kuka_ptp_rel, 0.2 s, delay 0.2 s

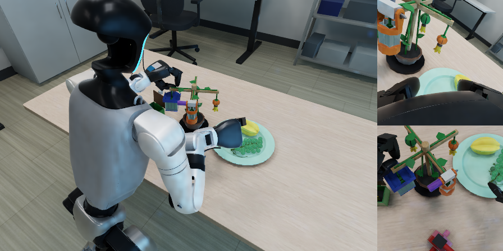R joints -19 -22 20 -41 -9 65 -41, 299 -120 151, 66 62 -42, 75 -56 36, 50, tips -36 53 135, -38 111 127, -59 42 53. L joints -23 41 -9 -18 43 6 8, 327 134 182, 41 -48 -77, 69 -39 61, 0, tips 22 82 114, 22 89 116, 54 44 49. Camera -220 -413 694, 55 48 -68, 66 -75 0

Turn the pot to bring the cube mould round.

R: GRIP(56.0)
L: PTP_REL {A1 1.33, A2 -0.23, A3 -0.07, A4 -1.90, A5 0.66, A6 0.80, A7 -0.23}
